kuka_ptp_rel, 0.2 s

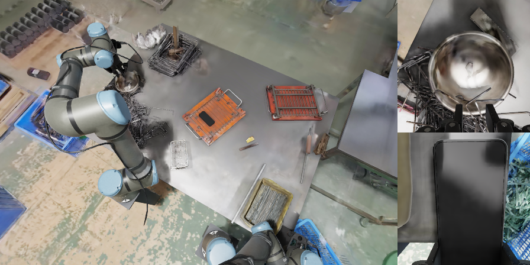R joints -126 -83 -151 -37 90 -39, 141 -549 0, 0 0 -100, 4 -100 0, 66. L joints -43 -109 -91 -71 91 16, 503 637 166, 0 0 -100, 52 -85 0, 29. Camera 88 -125 1150, 32 18 -93, 50 -86 0

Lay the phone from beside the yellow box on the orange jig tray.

R: PTP_REL {A1 0.00, A2 1.78, A3 0.63, A4 -2.47, A5 0.00, A6 -0.02}
R: GRIP(25.6)
L: GRIP(29.1)
